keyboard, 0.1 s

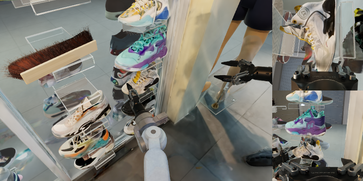R 324 411 529, -80 28 53, 56 1 83, 103. L -39 569 582, -36 0 93, 5 100 2, 50. Camera 1159, 0 71 71, 100 0 0

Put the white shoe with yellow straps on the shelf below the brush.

L> x42
